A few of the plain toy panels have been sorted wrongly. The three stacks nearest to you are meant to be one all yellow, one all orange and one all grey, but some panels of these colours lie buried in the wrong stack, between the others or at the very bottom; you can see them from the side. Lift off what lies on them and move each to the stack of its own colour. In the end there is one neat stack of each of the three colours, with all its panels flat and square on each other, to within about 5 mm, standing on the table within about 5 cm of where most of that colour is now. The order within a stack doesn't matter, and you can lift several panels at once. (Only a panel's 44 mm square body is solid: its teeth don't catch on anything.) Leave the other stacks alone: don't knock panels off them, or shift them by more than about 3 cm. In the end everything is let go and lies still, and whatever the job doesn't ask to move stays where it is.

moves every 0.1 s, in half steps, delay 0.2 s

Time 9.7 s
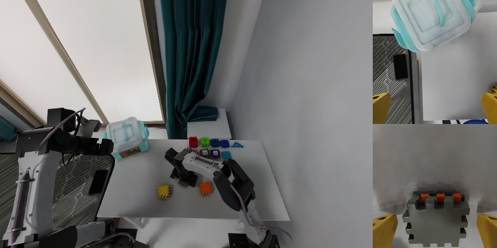C548 R496708330501600501592500461080 L410632335500587550600503495094

hold
hold
hold
R499500498498500501460
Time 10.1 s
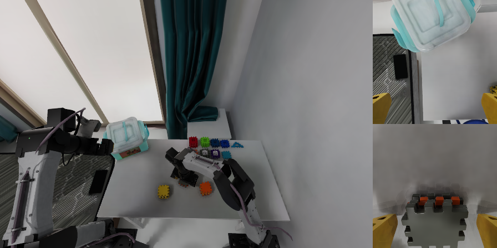C548 R496708331501600501592500462080 L410632335500587550600503495094

R500500500500500500460
R500500500500500500480
hold
hold
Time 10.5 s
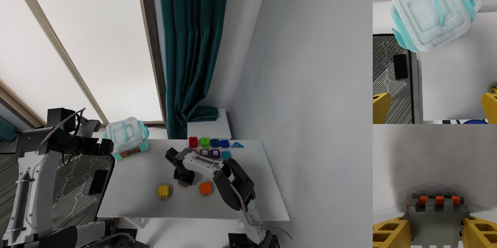C548 R496708330500600500593500462044 L410632335500587550600503495094

hold
R496486505505500504506
R492470509508500507500
R498456504506492505500
R504442502506484505500
R516416498506474505500
R524392494506466505500
R540380487506460508500
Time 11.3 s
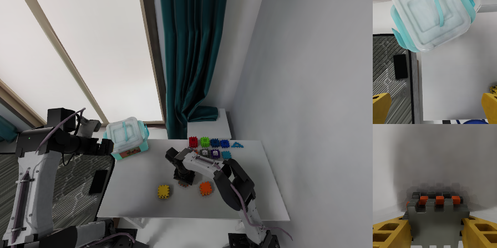C548 R498706330501600499595499468044 L410632335500587550600503495094

R551380481507456509500
R565408473506456508500
R573440464504456505500
R566464464501462502500
